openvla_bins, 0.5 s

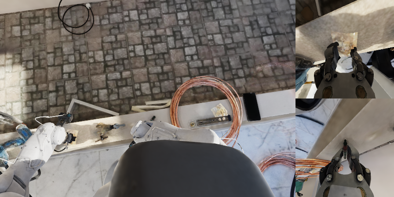R -6 159 1174, 3 5 100, -81 -58 6, 11. L -417 216 1162, 0 24 97, 99 11 -3, 33. Camera 1194, 0 -24 -97

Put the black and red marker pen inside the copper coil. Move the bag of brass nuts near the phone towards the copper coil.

131 120 100 128 130 133 0 133 120 98 128 128 128 0
